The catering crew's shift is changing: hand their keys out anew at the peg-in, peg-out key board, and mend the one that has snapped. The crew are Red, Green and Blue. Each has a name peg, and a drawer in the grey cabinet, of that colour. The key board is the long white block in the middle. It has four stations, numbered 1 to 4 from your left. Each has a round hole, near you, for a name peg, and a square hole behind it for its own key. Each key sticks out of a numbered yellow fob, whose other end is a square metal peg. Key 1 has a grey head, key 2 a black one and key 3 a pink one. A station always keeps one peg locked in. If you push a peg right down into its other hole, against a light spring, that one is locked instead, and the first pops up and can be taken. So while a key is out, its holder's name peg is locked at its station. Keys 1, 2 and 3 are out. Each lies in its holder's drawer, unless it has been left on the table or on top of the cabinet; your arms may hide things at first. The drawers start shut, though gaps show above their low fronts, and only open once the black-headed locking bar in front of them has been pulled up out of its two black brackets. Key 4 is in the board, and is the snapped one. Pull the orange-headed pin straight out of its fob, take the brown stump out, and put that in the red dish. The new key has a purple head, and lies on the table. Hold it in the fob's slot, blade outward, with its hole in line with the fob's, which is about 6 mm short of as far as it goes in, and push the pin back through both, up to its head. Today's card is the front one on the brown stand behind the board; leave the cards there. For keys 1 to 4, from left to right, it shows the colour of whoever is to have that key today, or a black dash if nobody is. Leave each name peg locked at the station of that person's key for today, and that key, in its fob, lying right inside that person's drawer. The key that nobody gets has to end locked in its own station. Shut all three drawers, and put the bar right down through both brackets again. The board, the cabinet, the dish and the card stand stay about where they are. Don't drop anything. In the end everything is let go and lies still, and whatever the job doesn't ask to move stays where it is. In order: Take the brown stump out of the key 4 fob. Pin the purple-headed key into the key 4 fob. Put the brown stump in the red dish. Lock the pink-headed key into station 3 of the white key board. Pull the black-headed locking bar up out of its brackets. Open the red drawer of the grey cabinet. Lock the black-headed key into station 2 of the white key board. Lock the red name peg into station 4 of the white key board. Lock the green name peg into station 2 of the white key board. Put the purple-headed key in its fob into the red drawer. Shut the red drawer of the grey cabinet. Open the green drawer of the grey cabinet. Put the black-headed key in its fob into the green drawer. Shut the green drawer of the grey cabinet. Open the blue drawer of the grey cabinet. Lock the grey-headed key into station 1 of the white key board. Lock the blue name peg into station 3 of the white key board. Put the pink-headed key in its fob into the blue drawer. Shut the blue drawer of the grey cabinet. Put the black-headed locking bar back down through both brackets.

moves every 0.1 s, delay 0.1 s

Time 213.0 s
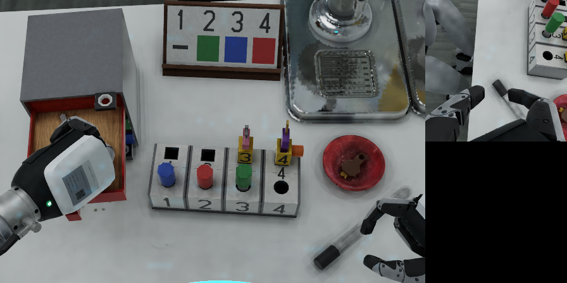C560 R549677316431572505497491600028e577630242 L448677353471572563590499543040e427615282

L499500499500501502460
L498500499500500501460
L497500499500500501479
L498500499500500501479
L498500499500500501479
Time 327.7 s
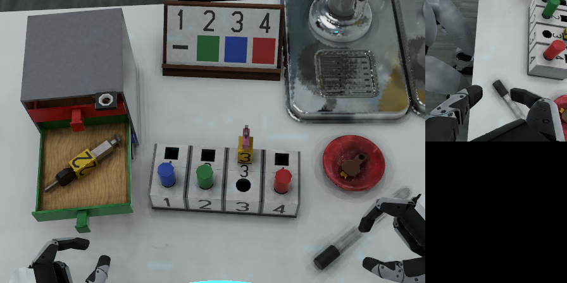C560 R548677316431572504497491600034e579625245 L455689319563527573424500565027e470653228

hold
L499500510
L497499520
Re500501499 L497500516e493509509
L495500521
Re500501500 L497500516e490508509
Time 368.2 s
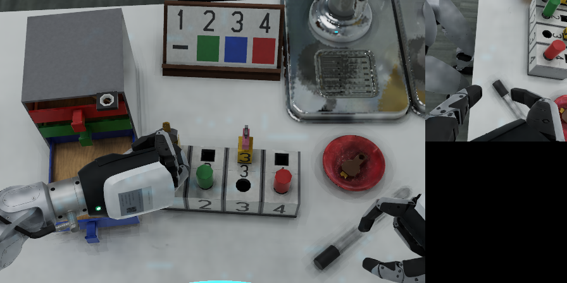C560 R548677316431572504497491600035e579625245 L479678353512560579599496488032e427632288

L525475485492491490500
L522482489493492491500
L518484490493491490500
L514485491492488489500
R495500503504494497500 L512485488489486487500
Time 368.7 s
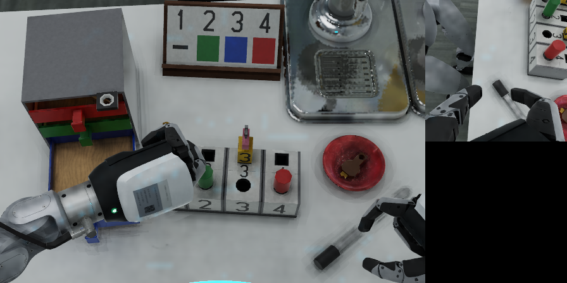C560 R548677316431572504497491600035e579626245 L485670349508566575599485502032e424626284

R490500506507489493500 L510487487489486486500
R487502507509485490500 L507489488489486486500
R487504505508484489500 L506491488489486486500
R486503506509483488500 L504492488488487486500
R486504504508483488500 L502493488488487486500
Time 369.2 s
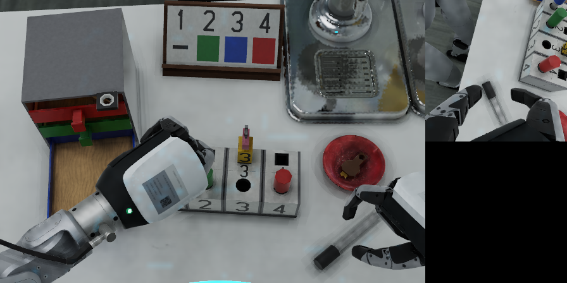C560 R543676320439579501477481595035e580628250 L487665345505577564591470529032e423625281

R485504505508483488500 L500495487488487486500
R484504505508484488500 L500496487488488486500
R483504505508484488500 L498496487488488486500
R482504505508484489500 L497497487487489486500
R479503506508483489500 L496498487487489486500
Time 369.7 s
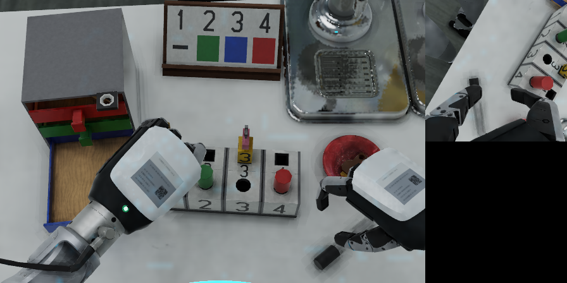C560 R536676324454589500450474583035e580632257 L485664341509587548574462555032e422625279

R478503506509483489500 L496499487487490486500
R477504506509484489500 L495499486487490485500
R476503506509484489500 L495500486487491485500
R473502506509483488500 L495500486487491484500
R472501505509483488500 L494501486487492484500
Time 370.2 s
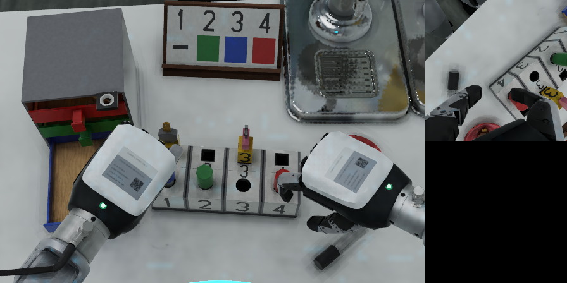C560 R526676328469595503427474563035e579636267 L480666336520594529553465577032e421622275

R470502506509483488500 L495498488489493484500
R469502506509483488500 L497488493493494484500e499490479
R467502506509483489500 L496490492493494484500e502475488
R468503506509484488500 L493493492492494484500
R467502508509484488500 L490496492492494483500
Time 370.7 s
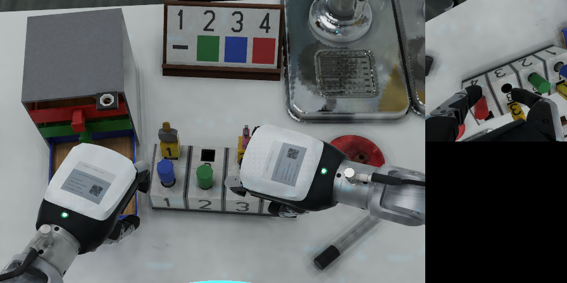C560 R513676331482598510411480540035e575640279 L474670330537592512533475591032e420618265

R467502509509484488500 L488500490490493480500e520452521
R466502510509484488500 L482502489491491478500
R466503510510485488500 L474513481488490477500
R468502509509486489500 L468524472485492482500
R472502509508488490500 L468522472488494485500
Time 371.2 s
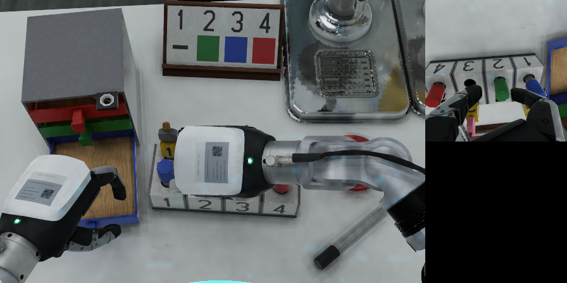C560 R495677336496598522401493511035e562640296 L465670326560579505515482597032e426600271

R477501509507490491500 L471520473490496488500
R478500508507491492500 L482514480493499493500
R480499508507492493500 L492509486495501498500
R482498507506493495500 L498507489496501500500
R486497507505494496500 L500507489496501500500
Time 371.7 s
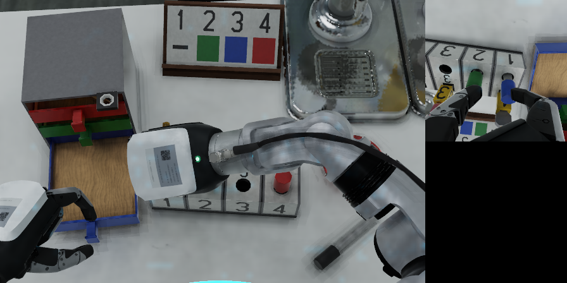C560 R486678338503595530400505496035e552637305 L456674321571571503508488599032e424604270

R488497506504495497500 L499507490496501500500
R492496505503497498500 L499507490496501501500
R495498506503499499500 L499505493
R497499507 L500503495
R496500508 L500502498
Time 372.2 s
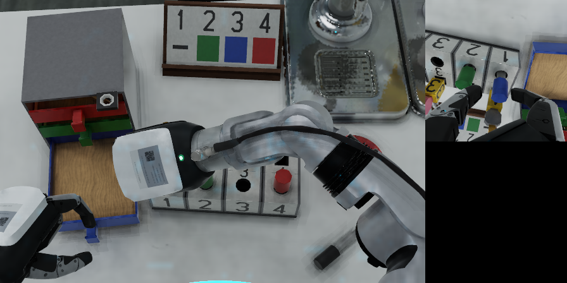C560 R482679340506594533401510490035e546634307 L456676319570571501508491599032e424604270

R496500509 Le499502496
R496499509
R496496507
R496494506 L499503496
R496493504 L501499501
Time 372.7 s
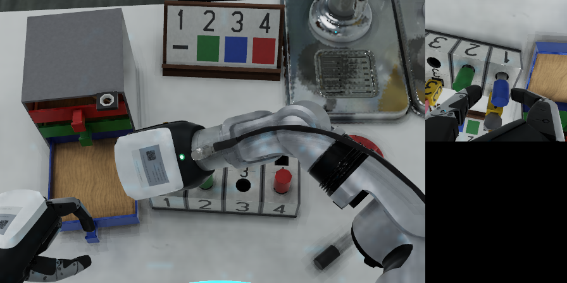C560 R482681341507594533401510490035e545635307 L456677318570572500508492599032e424604269

R496493504 L501498503
R496493504 L501498502
R496493503
R497495503
R498497501
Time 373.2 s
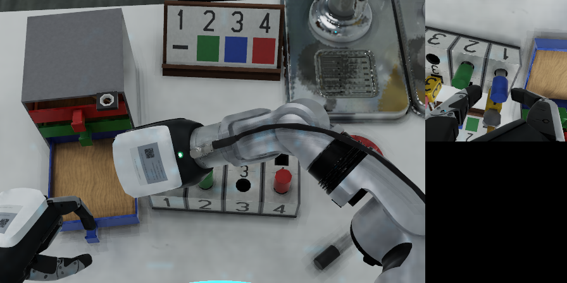C560 R482680342506594534401510490035e545634308 L456676319570572500509491599032e424604269

R498498501
hold
hold
hold
hold
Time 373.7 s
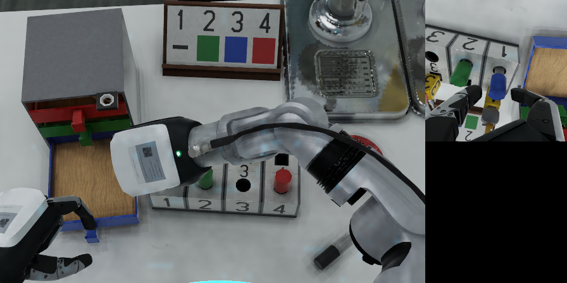C560 R481680342506594535401510490035e545634308 L456676319570572500509491599033e424604269

R500505505
R499508508
R500510510
R501509509
R501508508
R501505506
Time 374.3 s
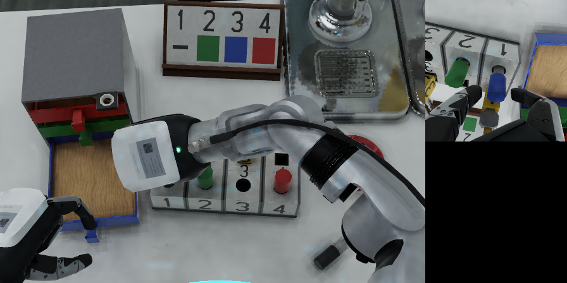C560 R481683345505594535401510490035e542633308 L456676319570572500509491599033e424604269

R501506505
R501506505
R500507506
R501505505
R501503503
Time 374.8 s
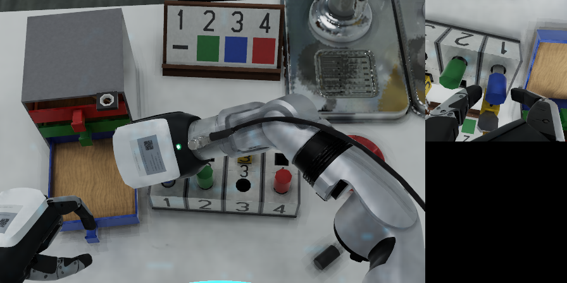C560 R481685347505594535401509490035e540633309 L456676319570572500509491599033e424604269

R501501501
R501501501500499499464
R501501500500499500464
R501501500500500499481
R501501499500500500481
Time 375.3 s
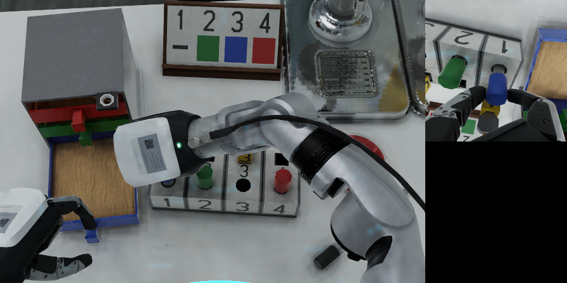C560 R481685348505594535401510489025e539632309 L456676319570572500509491599033e424604269

R501501500499500500481
hold
hold
hold
hold
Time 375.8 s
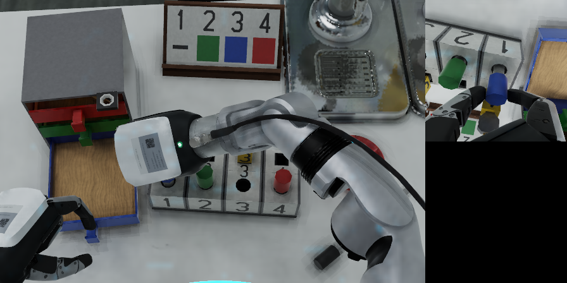C560 R481685348505594534401509490025e539632309 L456676319570572500509491599033e424604269

R500498500500500499509
R499495500
R499490500
R499484501
R499478500
R500474500
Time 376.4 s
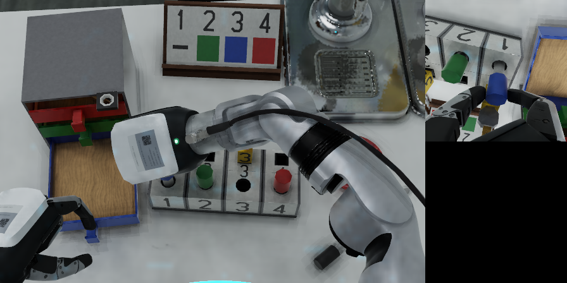C560 R480682348507594534401511489025e539630310 L456676319570572500509491599033e424604269

R500470500
R501468499
R510460498500499502490
R516452496501498503490
R527462495501497503490
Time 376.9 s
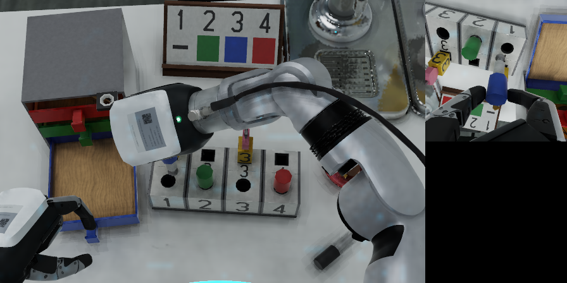C560 R484669349508593535401512490025e542624310 L456676319570572500509491599033e424604269

R531477493501496503490
R529487493500495503490
R529496493499495502490
R533504495499496501490
R532507497499497501490
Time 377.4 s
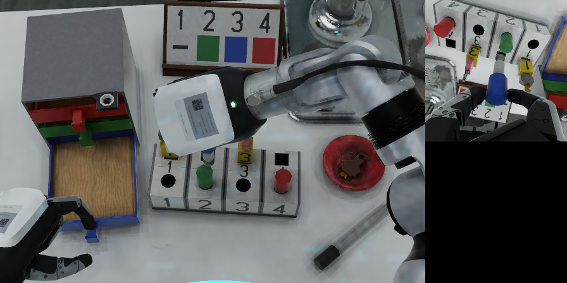C560 R499661347505593536401510486025e552620308 L456676319570572500509491599033e424604269

R523515497499497500490
R515519498
R511520500
R508515502500499501490
R506511502
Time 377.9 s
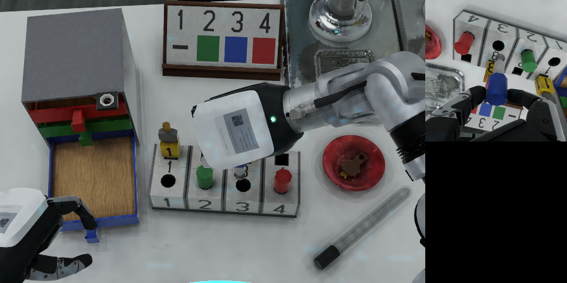C560 R508669345504594534402511483025e558622305 L456676319570572500509491599033e424604269

R506510502
R504506502
R502505502
R500505501
R500507501
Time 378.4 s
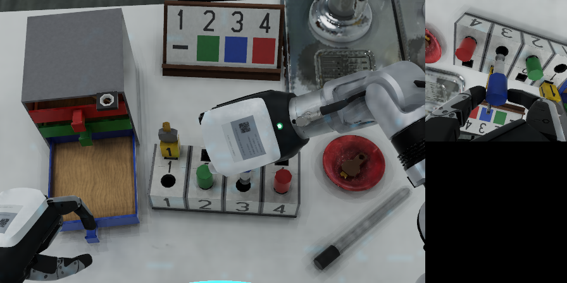C560 R510673345504594534402511482025e559624304 L456676319570572500509491599033e424604269

R500507501
R499506501
R498503501
R498500501
hold
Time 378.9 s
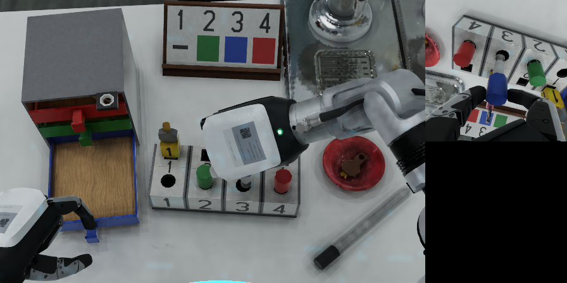C560 R510676345504594534402511483025e559626304 L456676319570572500509491599033e424604269

hold
hold
hold
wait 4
R500503500
R500507500501501501490
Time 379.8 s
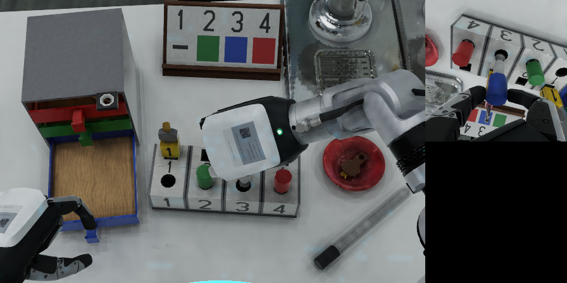C560 R510676345503594534402510483025e559626304 L456676319570572500509491599033e424604269

R501507500
R501505499
R502503499
R503504499
R502505499
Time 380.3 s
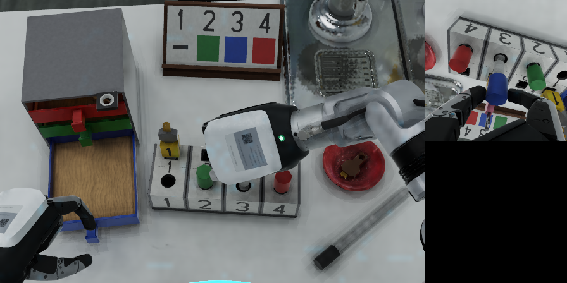C560 R510678345502594535402508484025e560628303 L456676319570572500509491599033e424604269

R502506499
R501507500e499496501
R499507501e497496502
R499505500
R500503501
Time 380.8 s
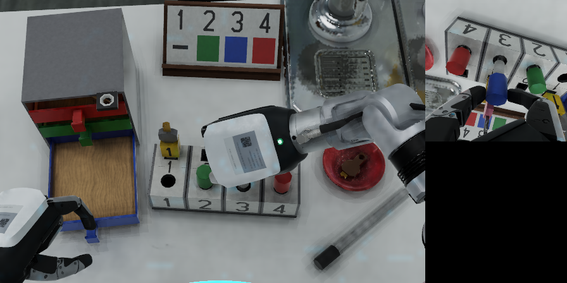C560 R510680345502593535402509483025e560627303 L456676319570572500509491599033e424604269

hold
hold
hold
R501504499
R501508499
